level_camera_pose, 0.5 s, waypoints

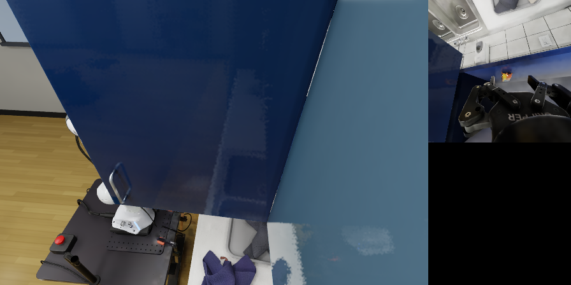R 165 414 497, 70 65 -29, 39 -2 92, 88. Camera 1111, 0 65 76, 100 0 0
R541603374570565471539498592088

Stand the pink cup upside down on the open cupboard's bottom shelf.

R531648391549587511548463579088
